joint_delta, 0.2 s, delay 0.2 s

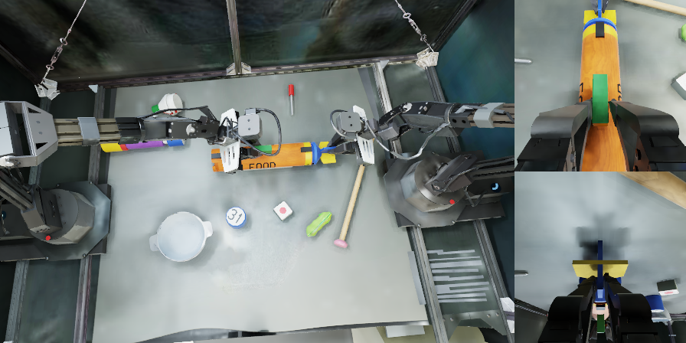R joints -55 -16 69 -102 -33 60, 126 -234 52, 2 66 -75, -100 2 -1, 6. L joints 19 16 21 -47 16 61, 128 -35 91, 1 -70 -72, -100 2 -3, 16. Camera -181 -17 835, 32 -1 -95, -9 -100 -1

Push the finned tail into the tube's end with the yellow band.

R526513486518513502494 L500500500499500500484
